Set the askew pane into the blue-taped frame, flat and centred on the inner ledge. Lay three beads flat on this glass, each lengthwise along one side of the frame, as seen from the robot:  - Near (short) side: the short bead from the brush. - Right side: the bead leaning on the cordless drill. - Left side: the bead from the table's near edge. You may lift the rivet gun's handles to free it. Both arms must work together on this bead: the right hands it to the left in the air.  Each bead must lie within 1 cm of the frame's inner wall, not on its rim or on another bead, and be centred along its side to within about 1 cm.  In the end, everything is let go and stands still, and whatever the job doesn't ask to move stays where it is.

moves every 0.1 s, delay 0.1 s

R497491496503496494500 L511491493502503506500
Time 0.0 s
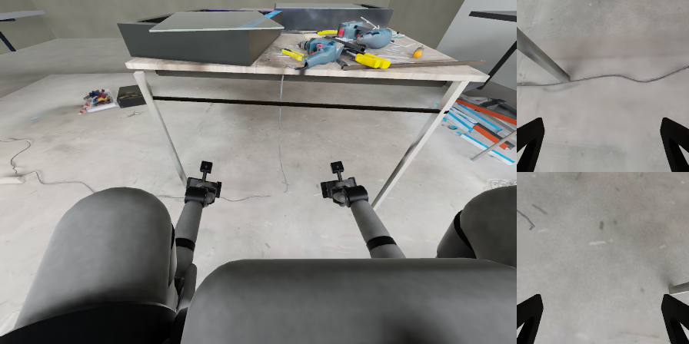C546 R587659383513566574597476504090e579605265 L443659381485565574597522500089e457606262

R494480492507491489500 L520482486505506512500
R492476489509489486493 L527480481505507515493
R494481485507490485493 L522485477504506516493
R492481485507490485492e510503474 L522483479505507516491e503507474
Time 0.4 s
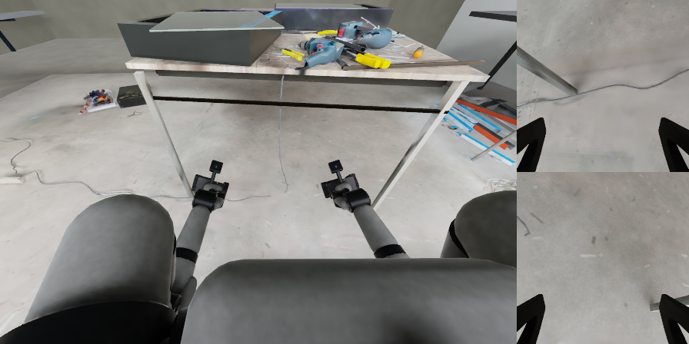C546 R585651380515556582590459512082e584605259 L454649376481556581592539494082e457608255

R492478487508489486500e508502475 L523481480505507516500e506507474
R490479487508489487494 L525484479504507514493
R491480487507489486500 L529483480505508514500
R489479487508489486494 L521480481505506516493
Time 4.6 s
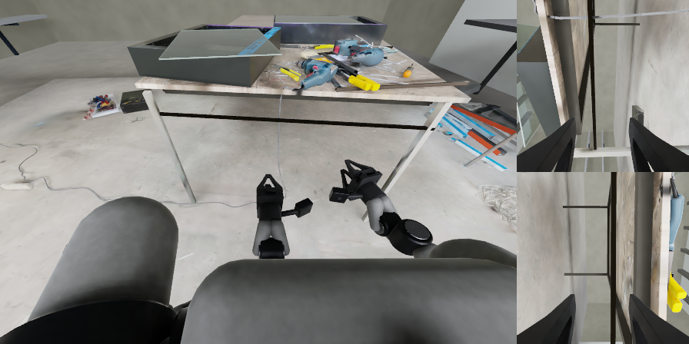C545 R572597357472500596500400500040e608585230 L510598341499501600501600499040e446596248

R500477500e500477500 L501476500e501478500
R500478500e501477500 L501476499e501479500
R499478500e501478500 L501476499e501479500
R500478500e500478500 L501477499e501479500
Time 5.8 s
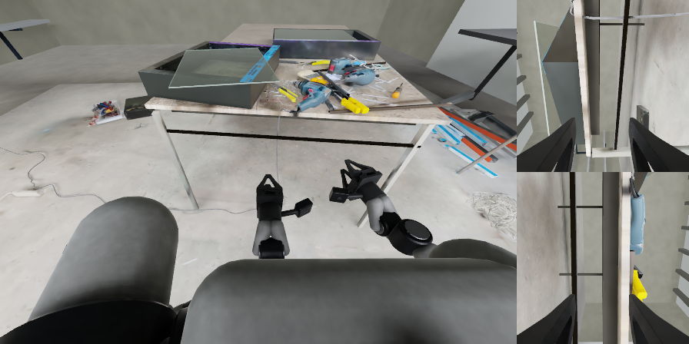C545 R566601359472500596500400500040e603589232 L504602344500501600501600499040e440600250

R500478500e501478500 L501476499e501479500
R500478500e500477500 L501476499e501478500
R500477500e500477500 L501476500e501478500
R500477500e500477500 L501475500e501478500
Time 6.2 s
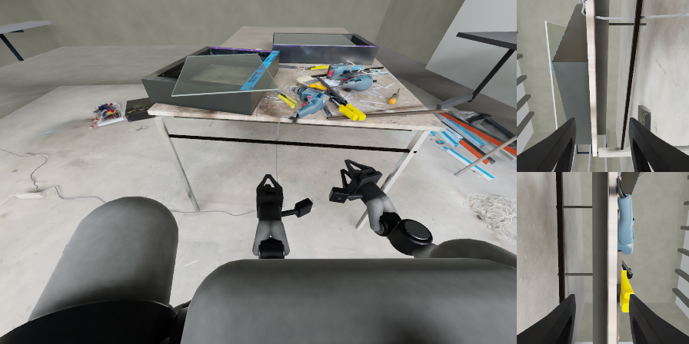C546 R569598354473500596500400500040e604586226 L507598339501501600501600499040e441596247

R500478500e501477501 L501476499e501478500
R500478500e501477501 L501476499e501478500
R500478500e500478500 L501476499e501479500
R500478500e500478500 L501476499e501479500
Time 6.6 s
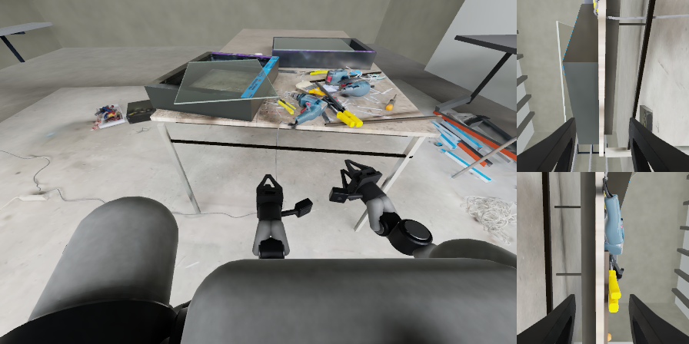C545 R568599358472500596500400500040e604587230 L506600342500501600501600499040e441597249

R500477500e500477500 L501476499e501478500
R500477500e500477500 L501476499e501478500
R500477500e500477500 L501475500e501478500
R500478500e501477501 L501476500e501478500
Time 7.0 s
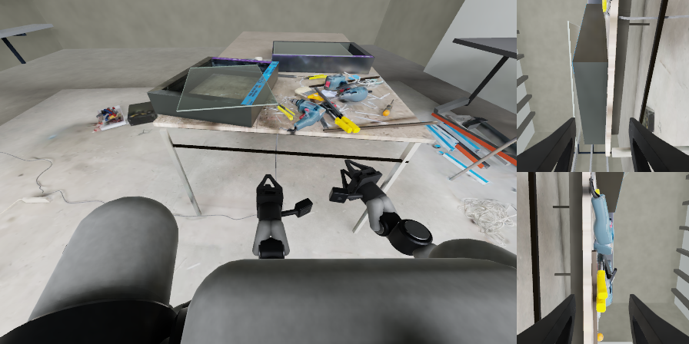C545 R568598356474500596500400500040e603585228 L506598342501501600501600499040e440596249

R500478500e501477501 L501476499e501478500
R500478500e500478500 L501476499e501479500
R500478500e500478500 L501476499e501479500
R500478500e500477500 L501476500e501478500
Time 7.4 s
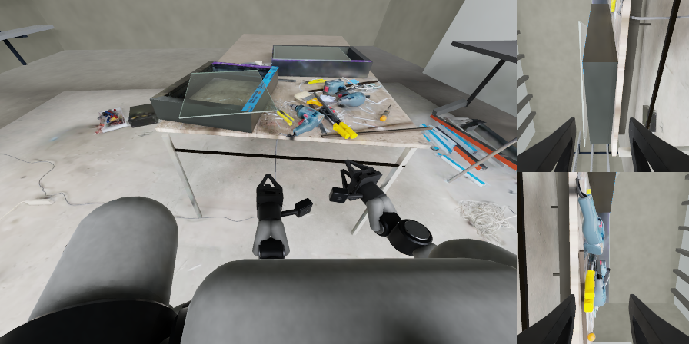C545 R569598359472500596500400500040e605586231 L507599343500501600501600499040e443597250

R500477500e500477500 L501476500e501478500
R500477500e500477500 L501475499e501478500
R500478500e501477501 L501476499e501479500
R500478500e501477501 L501476499e501479500
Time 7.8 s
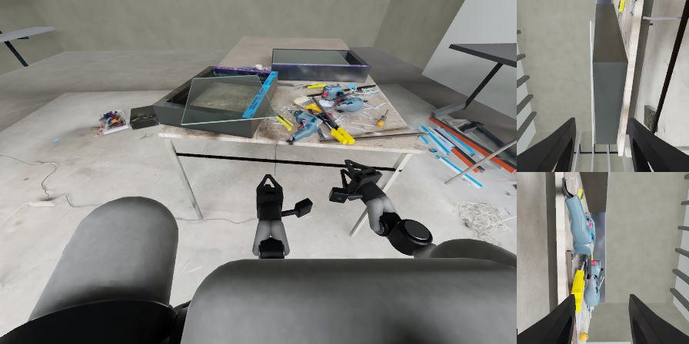C545 R570598357473500596500400500040e606585229 L508598342500501600501600499040e444596249

R500477500e500478500 L501476499e501478500
R501477500e500478500 L501476500e501478500
R500477500e500477500 L501476500e501478500
R500483500e500482501 L501481499e501484500
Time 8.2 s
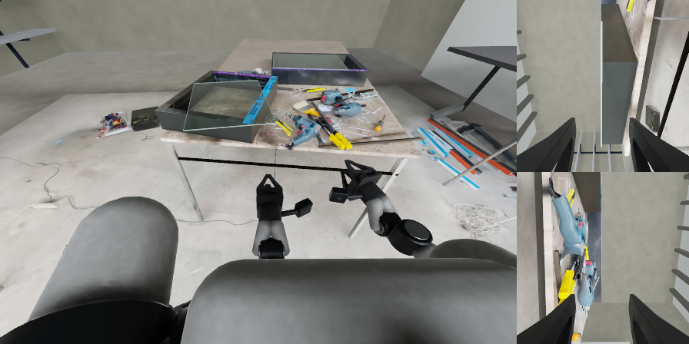C545 R570599358472500596500400500040e607588230 L508600343500501600501600499040e444599249

R500489501e500490501 L501488499e501491500
R501495501e500495500 L501494499e501496500
R501498501e500497500 L501496500e501498500
Re500497500 L501496500e501498500
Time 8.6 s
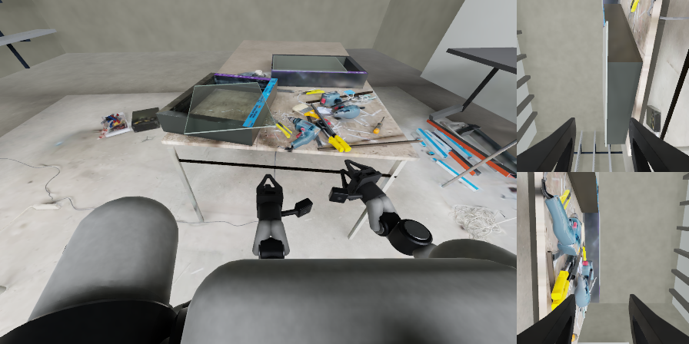C546 R569601356472500596500400500040e605589228 L507602340500501600500600499040e443600247

R501498500e500497500 L501497500e501498500
R501498501 L501496499
L500497500
L501497500
L501498499
hold
B504503500
B507507502
B511510503
B513513503
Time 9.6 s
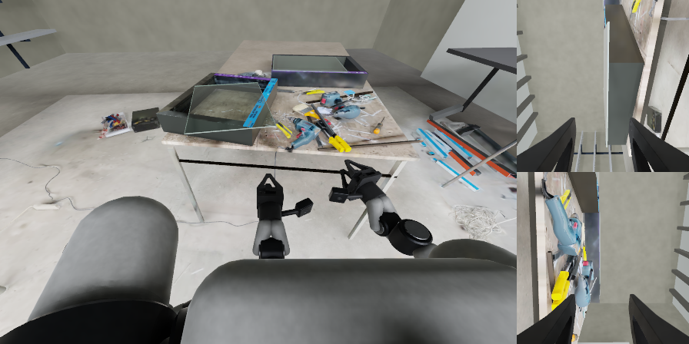C546 R568601356472500596500400500040e605589229 L507601341500501600500600499040e442600248

B514514504
B514514504
B513514504
B513514504
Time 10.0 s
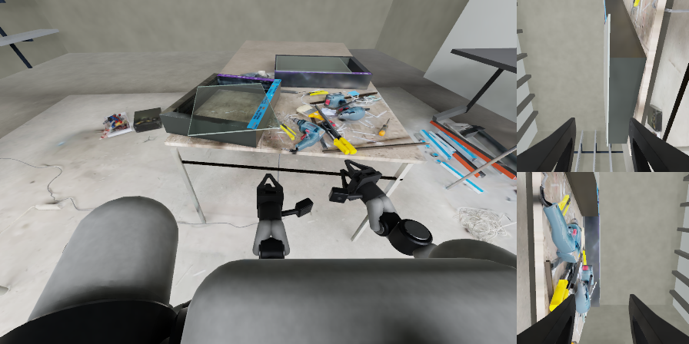C545 R568600358472500596500400500040e604587230 L506600343500501600500600499040e441598249

B513514504
B514514504
B514514504
B514514504
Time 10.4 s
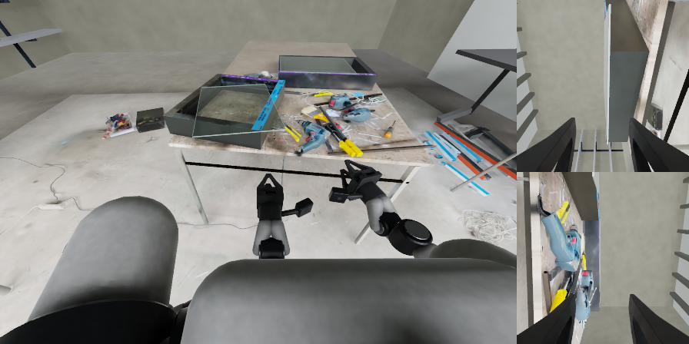C546 R565602356472500596500400500040e602590228 L503602340500501600500600499040e439600246

B514514504
B514514504
B514514504
B514514504
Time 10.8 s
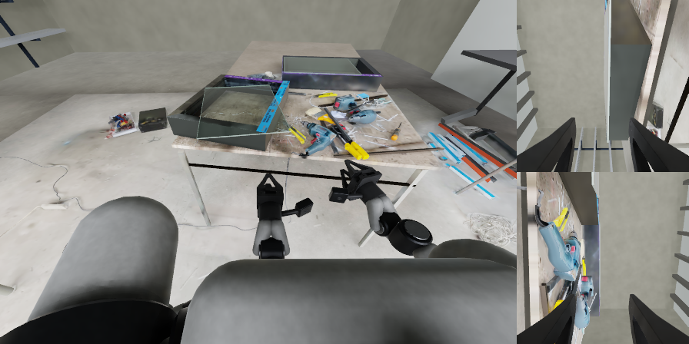C546 R568601357472500596500400500040e605588229 L506600341500501600500600499040e442599248

B513514504
B513514504
B513514504
B514514504
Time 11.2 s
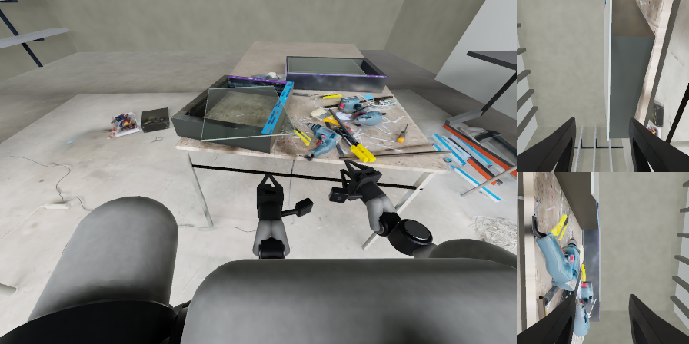C546 R567601358472500596500400500040e605589230 L506601342499501600500600499040e442600248

B514514504
B514514504
B514514504
B514514504
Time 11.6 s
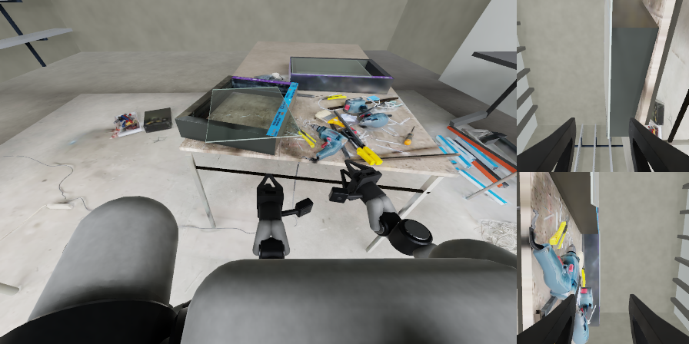C545 R566600360471500596500400500040e604588232 L505600343499501600500600499040e441599249

B514514504
B514514504
B513514504
B513514504
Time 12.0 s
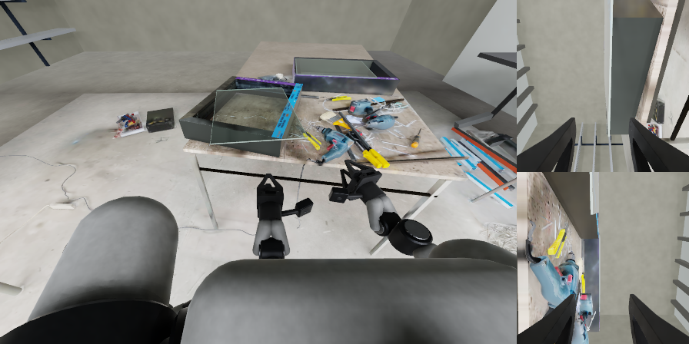C546 R570603360471500596500400500040e608591233 L509603344499501600500600499040e445601250

B513514504
B514514504
B514514504
B514514504
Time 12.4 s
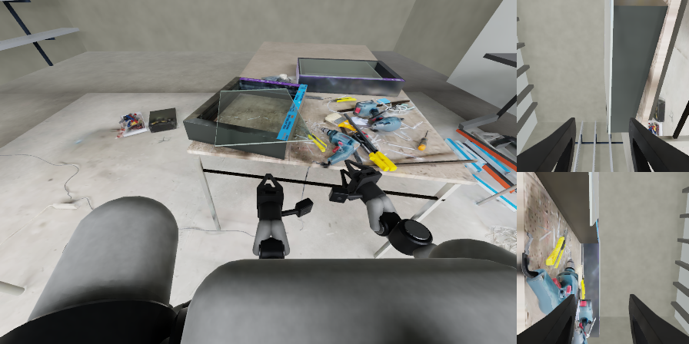C545 R568599360472500596500400500040e605586233 L506599345500501600500600499040e442597251

B514514504
B514514504
B514514504
B514514504
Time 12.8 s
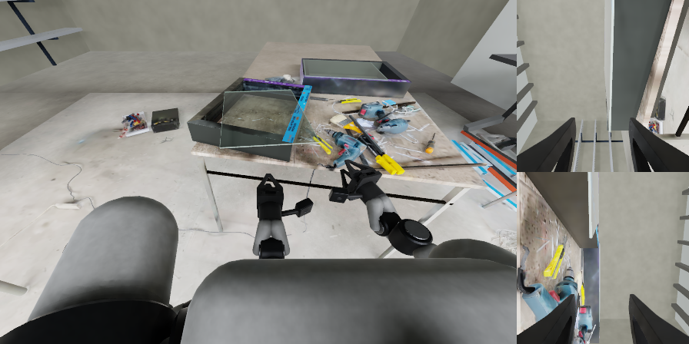C545 R568601359472500596500400500040e606588232 L507601343499501600500600499040e443599250

B514514504
B513514504
B513514504
B513514504
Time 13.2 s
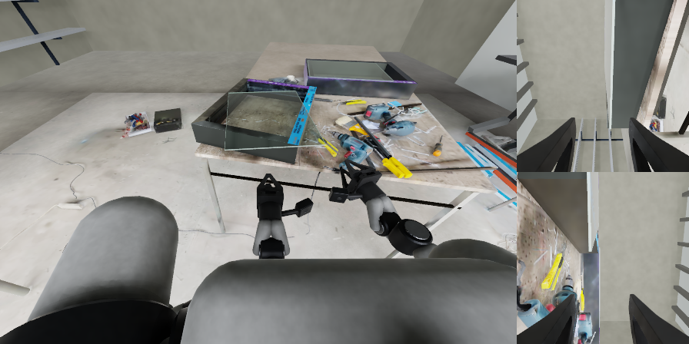C545 R570600357472500596500400500040e607587229 L508600341500501600500600499040e444598248

B514514504
B514514504
B514514504
B514514504
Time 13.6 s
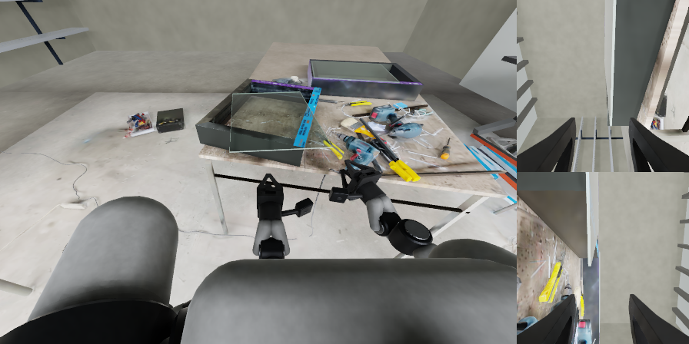C546 R568602355472500596500400500040e604590228 L506602340500501600500600499040e441600247

B514514504
B514514504
B510510503
B507507501
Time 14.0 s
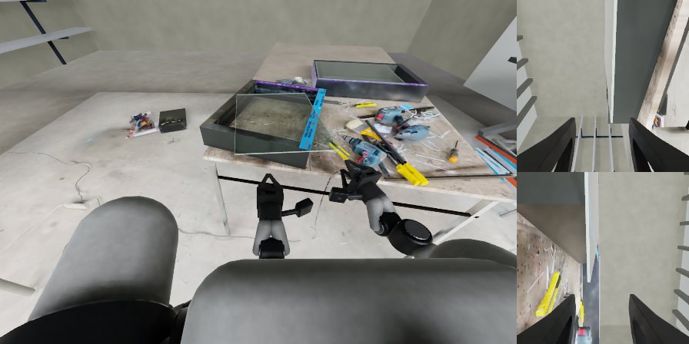C546 R570602360471500596500400500040e608590232 L508602344499501600500600499040e445601250

B504504501
hold
hold
hold
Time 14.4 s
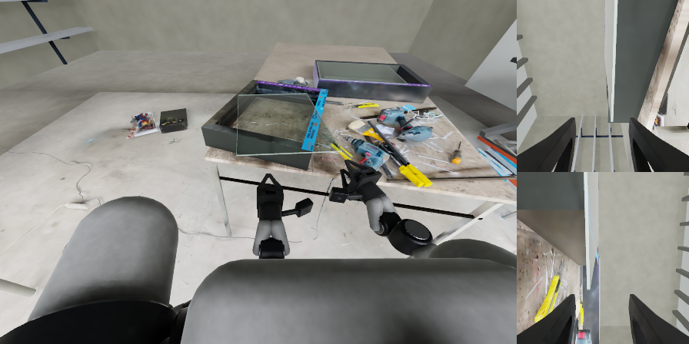C545 R568600357472500596500400500040e605588231 L507600342501501600501600499040e442599249

hold
R503501511 L502501515500502500500
R505503522 L505503530500505500500
R507503528500501499500 L504501538502506500500
R504500526e489512520 L505499537502507500500
R502500525e486514519 L506502536501507500500
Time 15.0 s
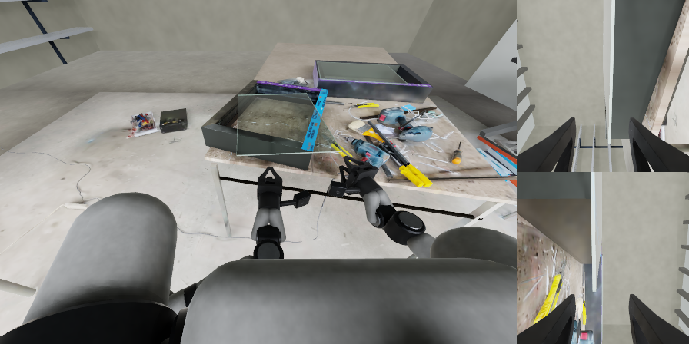C545 R571602366473500596499400500040e605589237 L510602353509501600501600499040e443599253

R502502524501501500500 L505501536501506500500
R500502523 L506501536501505500500
R499499521 L506500534501505500500
R498499517 L504499530501504499500
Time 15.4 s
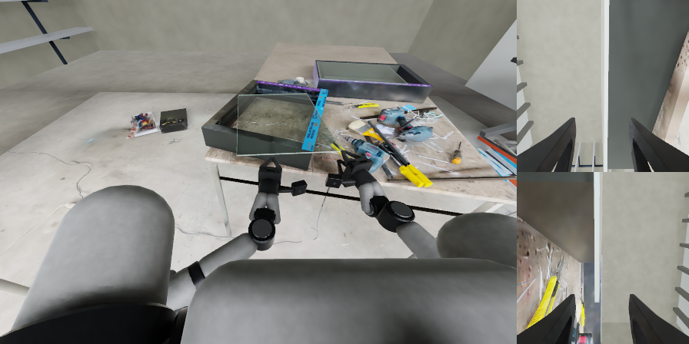C545 R572604375475500597499400500040e601593244 L512604367517501598500600499040e445598260

R496499515e489507512 L502498525
R495500514e487508511 L502499520
R495501512 L502498517
R497500507 L501497511
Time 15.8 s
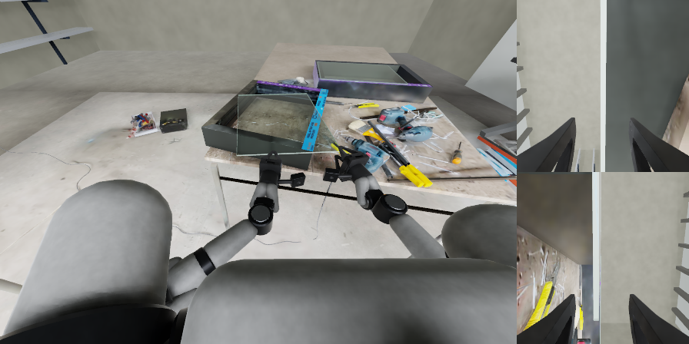C545 R572603380475499597499400499040e598595249 L514605374519501598501600499040e448598265

R495500505 L500497510
R496501505 L500498510
R495501506 L499498511
R496501506e491505504 L499497510
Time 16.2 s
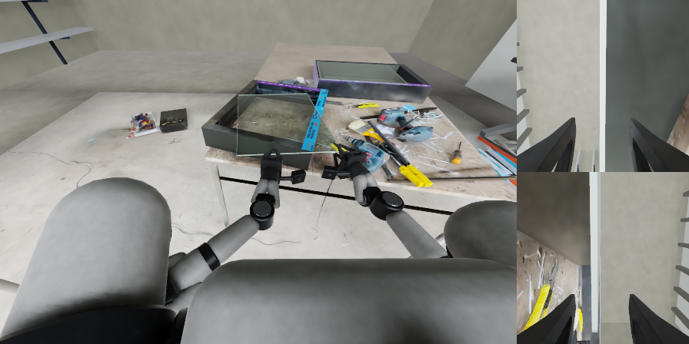C545 R571603382475499597499400499040e596595251 L515605378519501598501600499040e450598267

R495501506e490506504 L499498510
R497501506 L499499510
R500500505 L499498507
R498499502 L499497504
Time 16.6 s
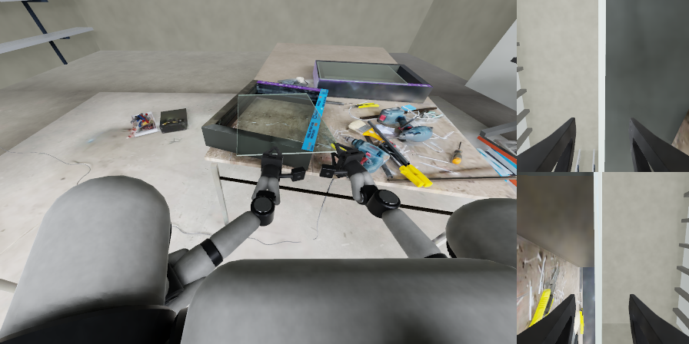C545 R570604384475499597500400499040e595596253 L515605380519501598501600499040e451598268

R498500500 L498498503
R498501500 L498498502
R498501500 L498498502
R498501500 L498498502
L498498502
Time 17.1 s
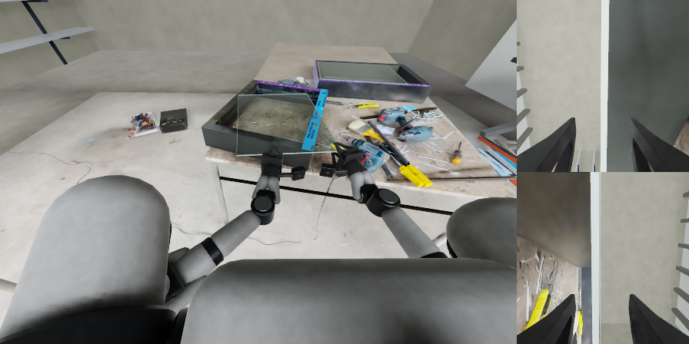C545 R570604384474499597499400499040e594596253 L515604380519500598501600500040e452598269

hold
hold
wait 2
R500499500500500500461 L500499500500500500460
R499499500500500500461 L500499500500500500460
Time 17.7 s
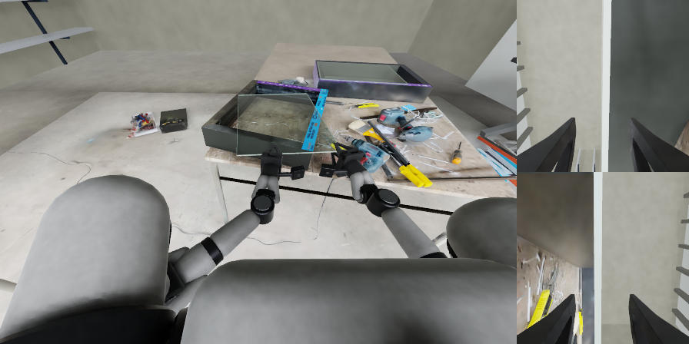C545 R570604384474499597499400499026e594597253 L514604381519500598501600500026e452598269

R499499500500500500475 L500499500500500500474
R500497500 L500499500500500500495
R500497500
R500498500 L500498500
